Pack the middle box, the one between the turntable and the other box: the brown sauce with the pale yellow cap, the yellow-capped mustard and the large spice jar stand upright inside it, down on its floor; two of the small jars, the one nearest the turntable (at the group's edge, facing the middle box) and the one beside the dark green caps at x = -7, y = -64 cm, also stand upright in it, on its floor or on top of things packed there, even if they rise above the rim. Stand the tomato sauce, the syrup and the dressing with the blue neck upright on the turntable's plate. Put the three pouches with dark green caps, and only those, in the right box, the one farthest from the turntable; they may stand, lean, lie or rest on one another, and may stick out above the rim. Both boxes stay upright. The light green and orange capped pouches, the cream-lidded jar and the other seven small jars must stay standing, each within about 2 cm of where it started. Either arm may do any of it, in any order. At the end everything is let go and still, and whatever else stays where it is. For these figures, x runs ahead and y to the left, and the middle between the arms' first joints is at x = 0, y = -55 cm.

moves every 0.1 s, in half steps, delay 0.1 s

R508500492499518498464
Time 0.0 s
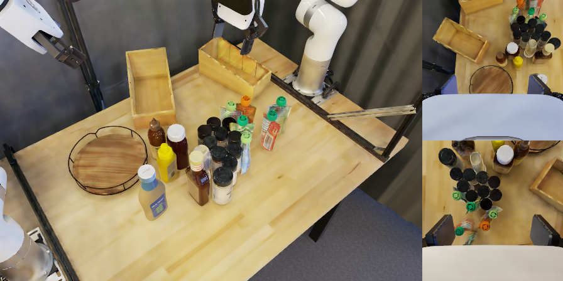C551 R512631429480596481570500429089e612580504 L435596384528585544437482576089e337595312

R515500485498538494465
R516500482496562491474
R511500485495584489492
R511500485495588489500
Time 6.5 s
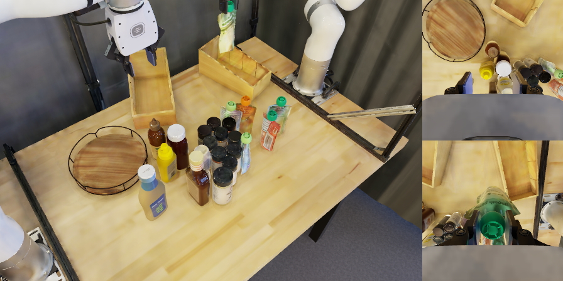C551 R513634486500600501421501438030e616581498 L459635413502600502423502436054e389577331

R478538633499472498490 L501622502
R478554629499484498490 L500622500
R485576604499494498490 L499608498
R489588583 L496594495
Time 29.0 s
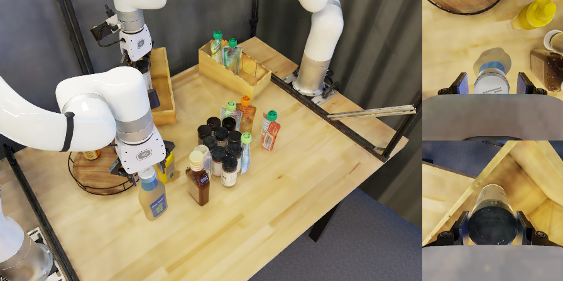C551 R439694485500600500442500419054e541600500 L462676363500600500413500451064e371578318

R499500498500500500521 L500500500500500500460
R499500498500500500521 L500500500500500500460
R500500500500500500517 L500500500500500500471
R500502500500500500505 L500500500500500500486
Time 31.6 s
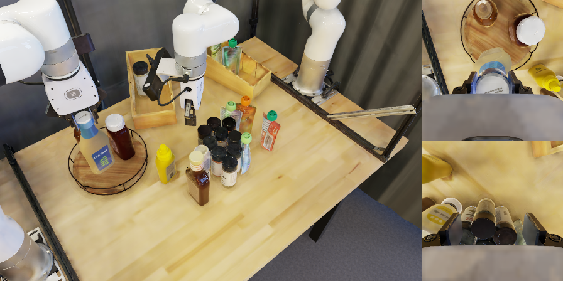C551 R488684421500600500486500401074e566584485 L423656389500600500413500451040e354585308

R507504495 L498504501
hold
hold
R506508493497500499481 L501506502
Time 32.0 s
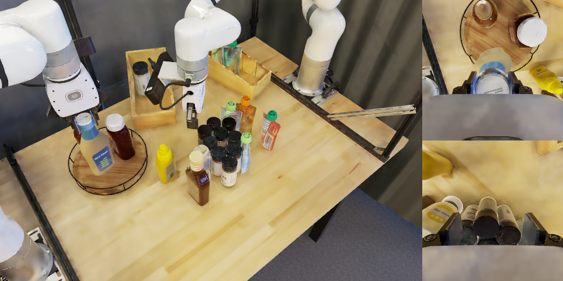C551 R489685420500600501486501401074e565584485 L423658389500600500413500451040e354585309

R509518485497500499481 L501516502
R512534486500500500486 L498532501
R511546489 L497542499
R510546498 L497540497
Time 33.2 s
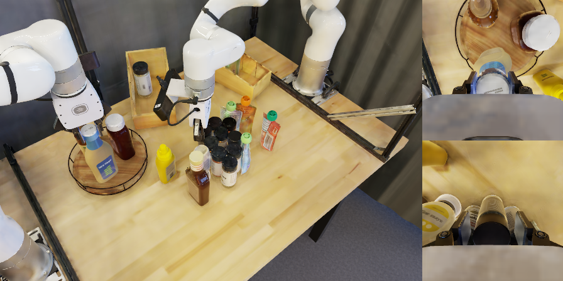C551 R493698417500600499486499401055e562586483 L423668390500600500413500451040e355584309

hold
R502502499500500500472 L500500500501500502525
R502502499500500500472 L500500500501500502525
R500500500500500500480 L502498499500500500521
R500500500502500499486 L500500500500500500506
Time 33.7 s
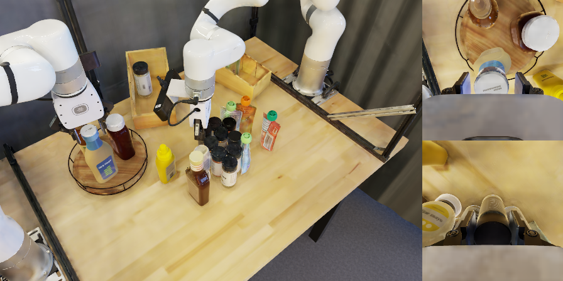C551 R493698417500600499486499401042e562586483 L423668390499600500413500451061e355584309

R500500500502500499486
R499500498500500500486
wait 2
R498486501 L500492500
R498474501 L500484500
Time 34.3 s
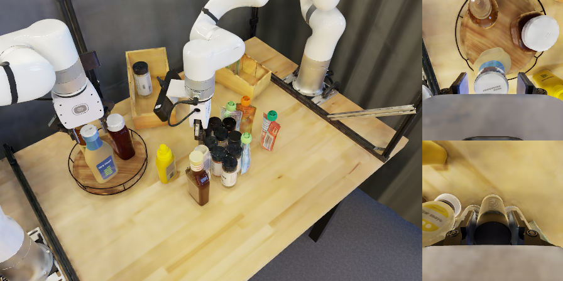C551 R494698417500600500486500401042e562586483 L423668390499600500413499451064e355584309

R487440501 L503464501
R480412500 L503450501
R479378496 L505442502
R487360495 L506442500
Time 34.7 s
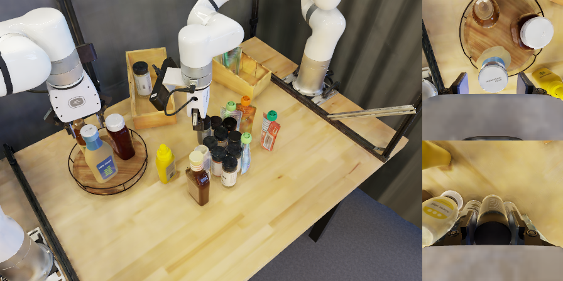C551 R492685418502600501486501401042e566584484 L423661389499600500413499451064e355584309

R487362501 L518454492
R489376509 L528466484
R485408547497504503490 L548480471
R480430580497508503490 L565486464
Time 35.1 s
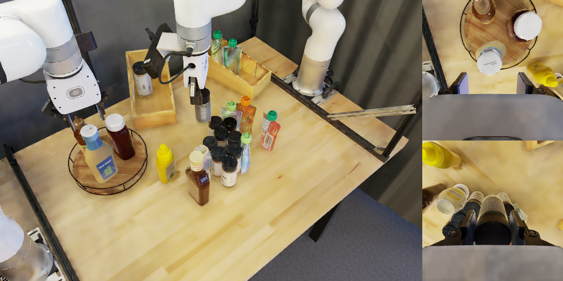C551 R491661420501600500487500401042e573581486 L427653387499600500413500450064e355584309

R472462618501528502490 L577496467
R466482631501544502490 L587502474
R458496642500560500490 L587512491
R454496637500572500490 L585516505
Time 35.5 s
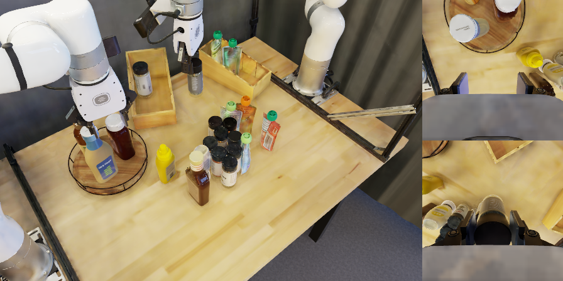C551 R485654444501600500463500407042e580579490 L444652381500600500413500450064e361581314

R442498631500576500490 L577526522
R434498628501578502490 L574534532
R424500623502576499490 L562548539
R420498619500570500490 L552558541
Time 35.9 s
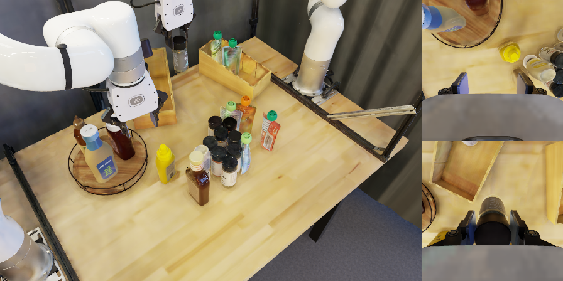C551 R473654471500600500418500443042e576580493 L460657386500600501413500451064e375577322

R409502612500556500490 L534570535
R403506610500544500490 L525578528
R408524591501524502490 L513572516
R415536577501508502490 L505564507
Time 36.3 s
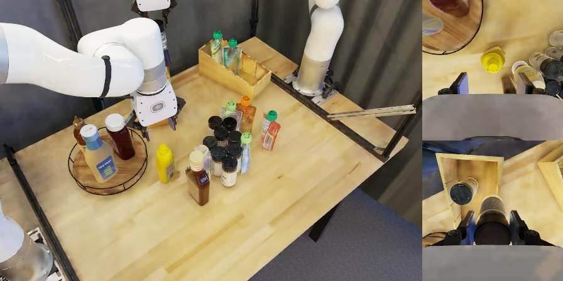C551 R455655494500600500403500477042e561585497 L467671393500600501413501451064e386576328

R449540543 L502542504
R474538522 L498528501
R493520505 L500512500
R501508502 L497504499
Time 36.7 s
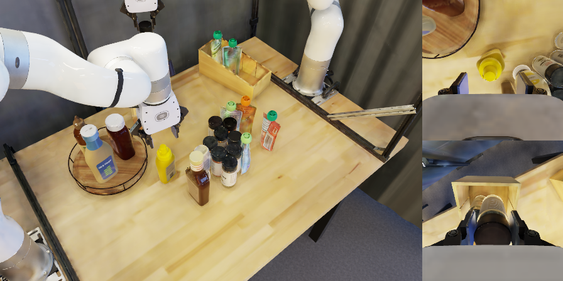C551 R446662502500600500402500479042e552591499 L468678394499600501413500451064e390577330

R500498500
R498496501
R498496501
hold
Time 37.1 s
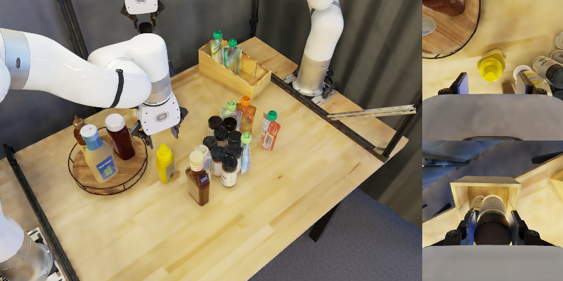C551 R446663502500600500402500479042e551591499 L468679394499600500413500451064e390577330

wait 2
R500516500 L500508500
R500534500 L500516500
R504574500 L499534498
R504604500 L499548498
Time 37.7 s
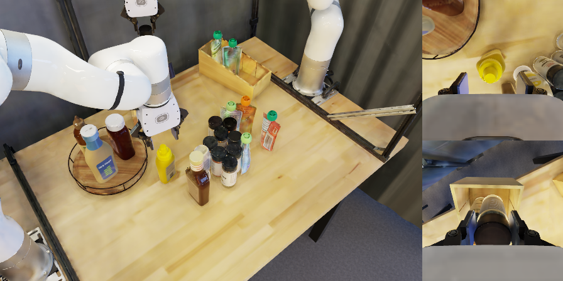C551 R445667502499600500402499479042e551591499 L468681394500600501413500451064e391577331

R511614500 L497552497
R511606500 L497548497
R506584500 L499538498
R508568499 L497532497
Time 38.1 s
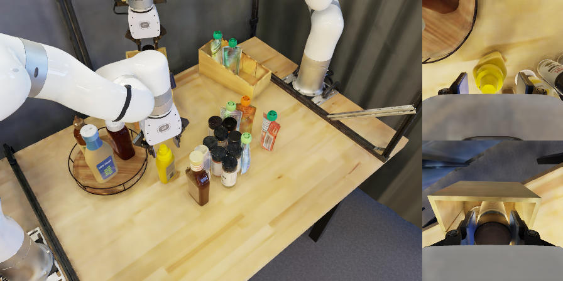C551 R445688502499600500402499479042e548593499 L468690394500600501413500451064e394577333

R504544500 L499520498
R504528500 L499514498
R502512499 L500506500
R502504499
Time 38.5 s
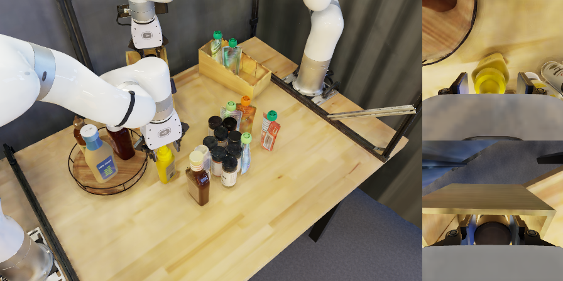C551 R446696502500600500402500479042e546595500 L468693394499600500413500451064e396578333

hold
hold
R500502500500500500515 L502500499500500500460
R500502500500500500515 L502500499500500500460
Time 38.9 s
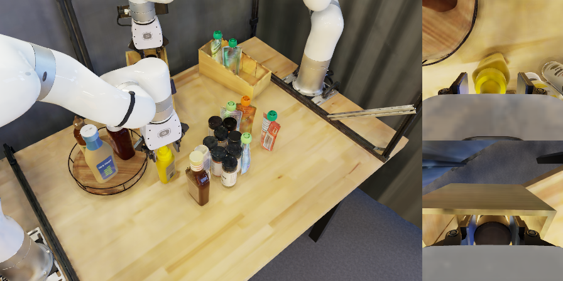C551 R446696502500600500402500479043e546595500 L468694394499600500413500451059e396578334

R500500500500500500512 L502500499500500500471
L500500500500500500485
L500500500500500500485
L500500500500500500485
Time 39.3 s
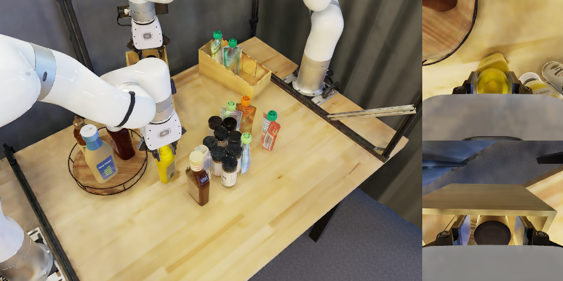C551 R446696502500600500402500479056e546595500 L468694394499600500413499451040e396578333

hold
R499484498 L500490500
R499468498 L500480500
R497428499 L503454503
R500400500 L504432505
R523398493 L500404511
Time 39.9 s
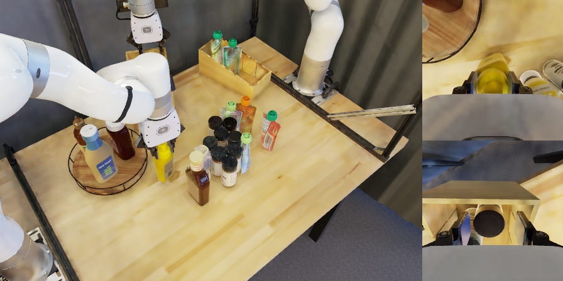C551 R447687502502600500402501479056e549593499 L467688393498600499413498451040e394577332

R549414483 L495386515
R593440467500496500500 L486378530
R617456457500492500500 L478378540
R630476443499486498500 L463392557
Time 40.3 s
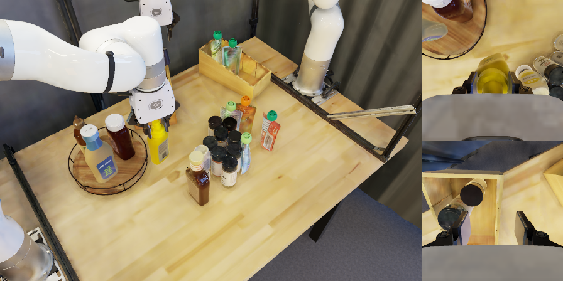C551 R460672497500600500403500477056e564584497 L464667396498600499413497451040e387576329

R630488437500482500500 L455406569
R626496423500478500500 L445434586
R619498417500474500500 L444452598
R608500407500472500500 L442478609
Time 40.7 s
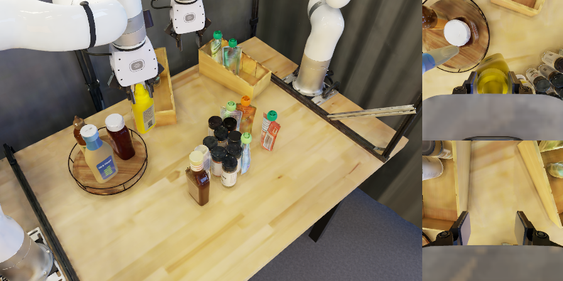C551 R486669483500600500407500464056e587578495 L454651410499600500412499452040e386577330

R601500399500474500500 L447490616
R587500387500476500500 L455500619
R577500383502476499500 L464500621
R563504376502480499500 L476506623
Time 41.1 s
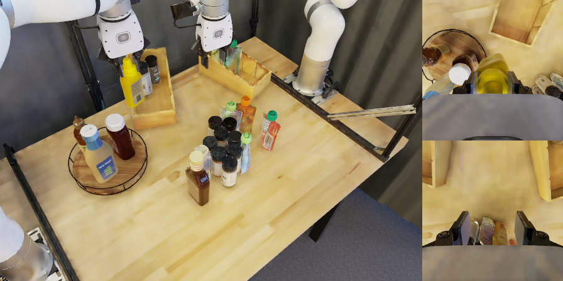C551 R505669461501600499415500448056e602578494 L444649433500600500412500452040e395579340

R551506370500484500500 L482512627
R541518365500490500500 L492530621
R532526365 L498544614
R524542377 L505562583
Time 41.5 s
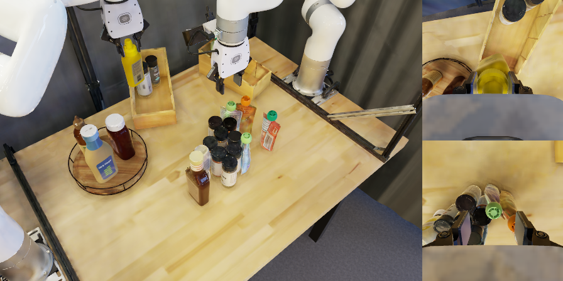C551 R515671434500600500419500442056e599578492 L442653458500600500413500451040e408587356

R516552389 L505572559
R511550428 L505556528
R508538457 L501538513
R502518484 L500514504
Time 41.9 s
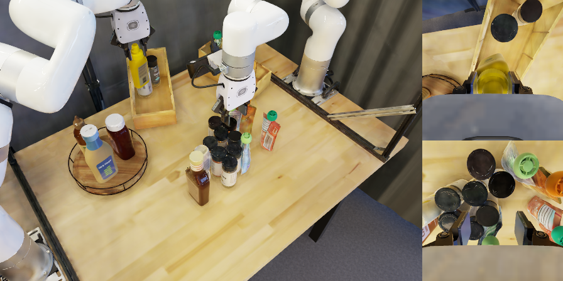C551 R517680415500600500420500441056e587578487 L443665468499600500413499451040e413595366

R504506494 L498504501
hold
hold
R500512494500500500517 L498512501
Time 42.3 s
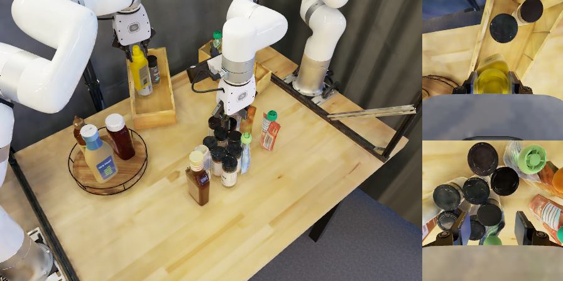C551 R517682414501600500420501440056e584579486 L443666468499600500413499451040e413595366

R501524487500500500517 L499524503
R503542488500498500512 L499556498
R504552490 L501578497
R506550498 L497586493
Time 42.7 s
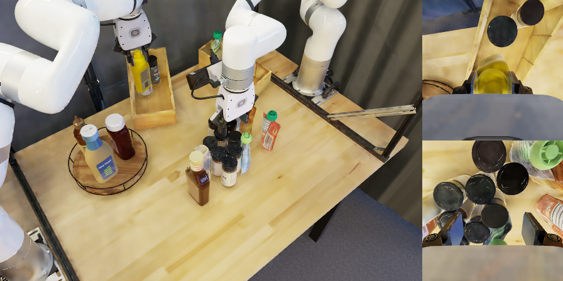C551 R517687411499600499420499440072e581579485 L443673470500600502413500451040e413596367

R504544500 L497578493
R503534503 L498562496
R503530503 L500550496
R501520502 L501532497
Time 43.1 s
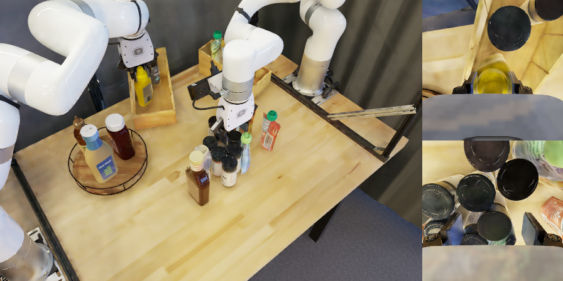C551 R517695411500600499420500440072e577580484 L443688469499600501413500451040e415598368

R503512503 L498520496
R501506502 L499508498
hold
hold
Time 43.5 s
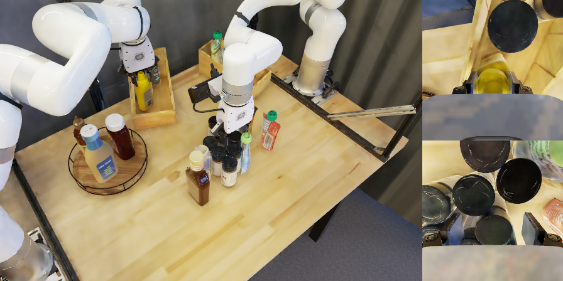C551 R518697411500600500420500440072e576581483 L442692468499600500413499451040e416599369

hold
hold
R500500500500500500460 L501500502499500498521
R500500500500500500460 L501500502499500498521
R500500500500500500465 L498500501500500500517
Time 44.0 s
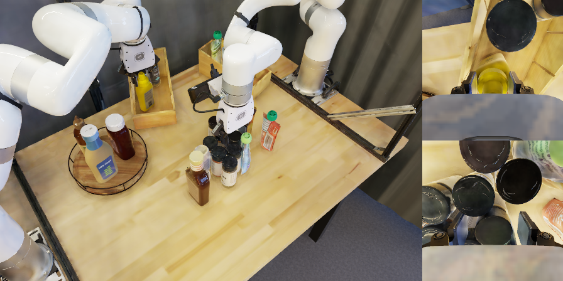C551 R518697411500600500420500440053e576581483 L443692469500600500413500451049e416599369

R500500500500500500484 L499502498498500501505
R500500500500500500486
R500500500500500500486
R500500500500500500486
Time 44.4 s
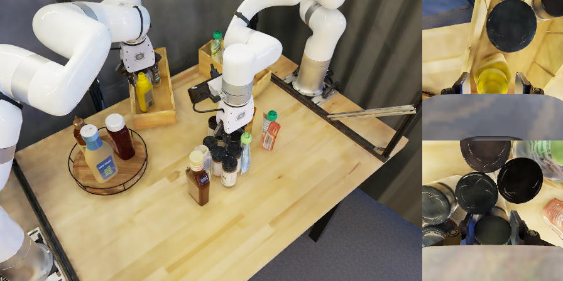C551 R518697411500600499420500440042e576581483 L443692468500600500413499451060e416599369

R500488500 L498486501
R500476500 L500474500
R489444494 L501438502
R480418489 L499410503
